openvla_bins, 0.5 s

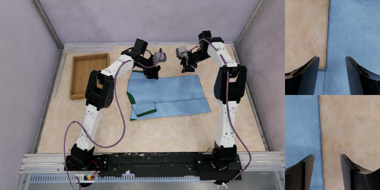R 222 -155 1077, -70 27 66, -6 -94 32, 44. L 79 -120 1087, 78 22 58, 15 84 -52, 44. Camera 949, -2 -50 -86

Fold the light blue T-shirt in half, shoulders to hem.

128 128 129 128 128 127 133 128 128 128 128 128 128 134
